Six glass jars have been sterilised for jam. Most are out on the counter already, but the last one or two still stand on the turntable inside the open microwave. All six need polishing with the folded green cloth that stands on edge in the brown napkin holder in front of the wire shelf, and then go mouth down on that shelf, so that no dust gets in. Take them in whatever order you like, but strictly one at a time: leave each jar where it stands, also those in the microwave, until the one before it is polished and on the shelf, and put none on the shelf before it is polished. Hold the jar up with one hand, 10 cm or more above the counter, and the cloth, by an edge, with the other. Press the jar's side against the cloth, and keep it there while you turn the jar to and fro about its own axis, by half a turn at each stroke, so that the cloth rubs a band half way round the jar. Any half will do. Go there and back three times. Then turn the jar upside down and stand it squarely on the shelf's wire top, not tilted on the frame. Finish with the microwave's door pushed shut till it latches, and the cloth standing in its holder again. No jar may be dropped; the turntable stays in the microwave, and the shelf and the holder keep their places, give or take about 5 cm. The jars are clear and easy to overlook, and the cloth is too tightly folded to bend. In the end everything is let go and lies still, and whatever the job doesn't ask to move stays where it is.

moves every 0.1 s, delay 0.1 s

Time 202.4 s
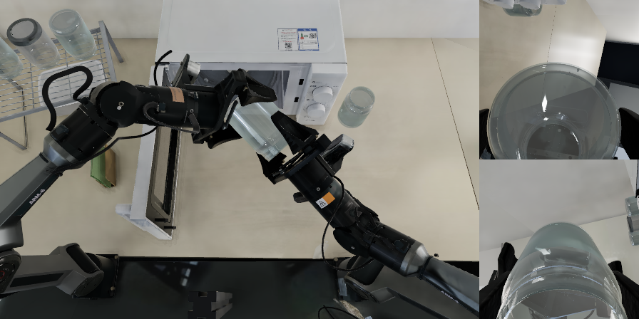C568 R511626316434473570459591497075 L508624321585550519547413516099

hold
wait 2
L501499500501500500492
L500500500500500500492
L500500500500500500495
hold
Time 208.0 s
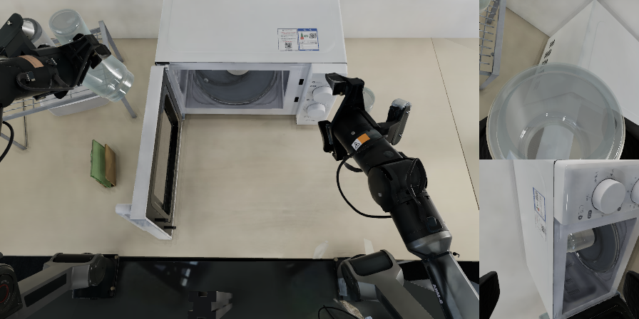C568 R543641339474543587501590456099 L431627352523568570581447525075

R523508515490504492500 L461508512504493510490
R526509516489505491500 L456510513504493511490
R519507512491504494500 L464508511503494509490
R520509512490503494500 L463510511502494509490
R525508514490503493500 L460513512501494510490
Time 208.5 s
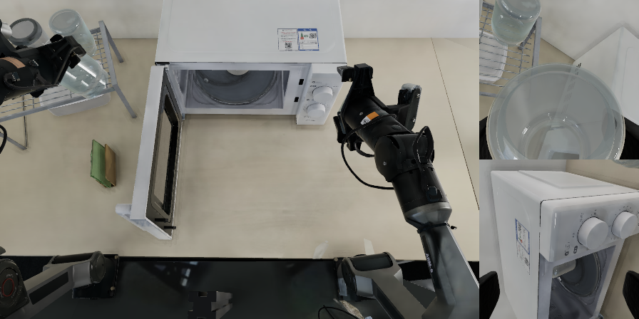C568 R552645345484556581507583444099 L417629355509567574584455530075

R529510517488503492500 L455515514501493511490
R521508512490502494500 L463512511501494509490
R521510512490501495500 L463511511501495510490
R523512514488501494500 L460512511501495510490
R527514516487501493500 L454513512501494511490
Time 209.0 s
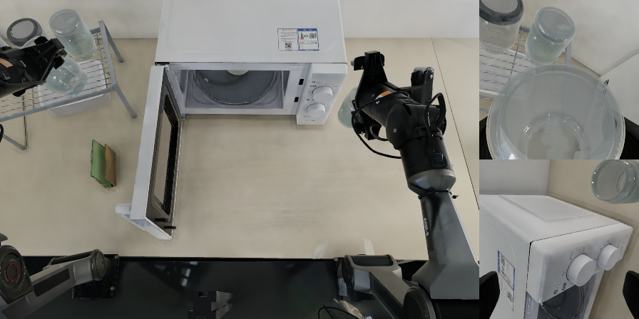C568 R562649351493568573513573433099 L404634359497567574586464536075

R520511512490500495500 L463511509501495509490
R519514511489499496500 L463511509501495509490
R519517513488498495500 L459511509501495510490
R520521515486498495500 L453513510501494511490
R515516510489499496500 L463511508501495509490
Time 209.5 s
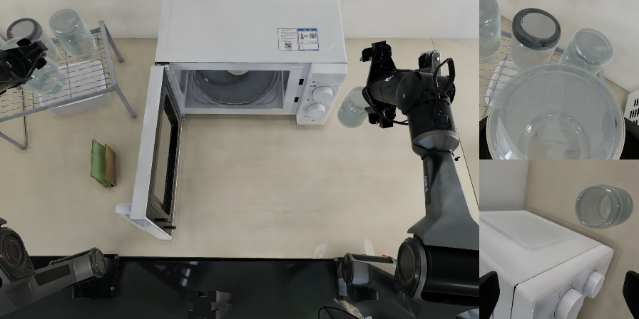C568 R570655357497579561519560423099 L389639362485566574587473541075

R514518509489498496500 L463511507500496510490
R513521511488497496500 L460511507500496510490
R514525513486496495500 L454512508500495511490
R511520509489497496500 L463509506501496509490
R510523509488496496500 L463509506501496510490
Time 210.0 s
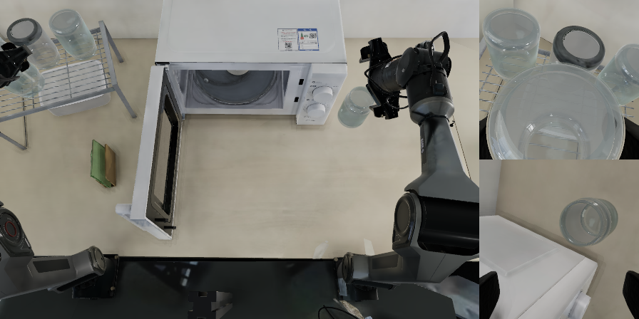C568 R574664363499588547525546415099 L375644365474564572587483546075

R511527512486495496500 L459510506501497511490
R510528513485495496500 L459511506501497511490
R509533513484494496500 L460513505500497512490
R508533512484494496500 L464513504500497512490
R506528509486495496500 L471511503500498511490
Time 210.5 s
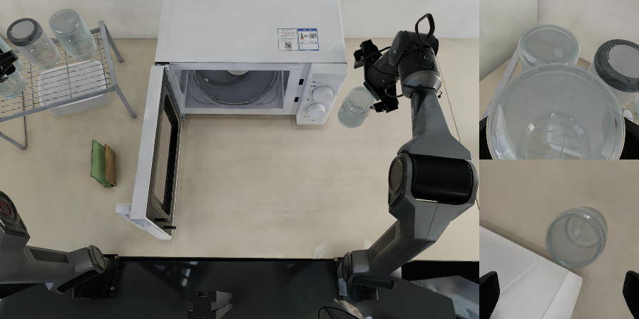C568 R577675369499595530533529410099 L361649368464560571587493550075

R504517504491497497500 L480515502501499508490
R502506500496499498500 L487517501501499505490
L491518501501500504490
R500498498 L493512500
R500498498 L494509500501500503490
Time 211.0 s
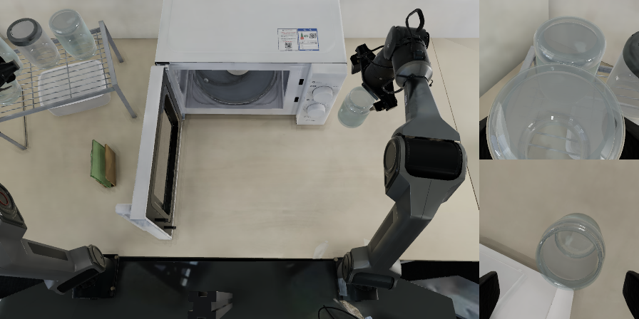C568 R579682371501598522536520409099 L356656368460558571587499550075

R500498498 L494508500
R500498499 L494508500
R500498499 L495509500
L495509500
L495509500
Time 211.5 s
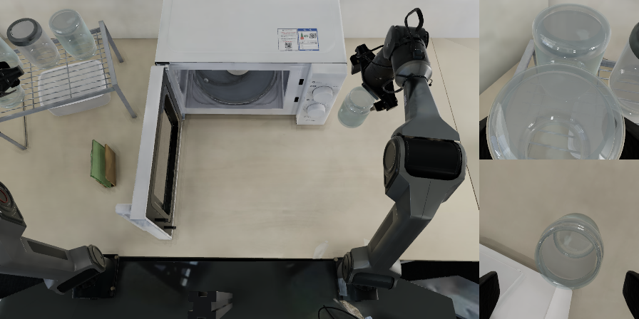C568 R579681370501598521537519409099 L356660368460558571587500550075

L495508500
L495505500
L495502500
L495501500
L496501499
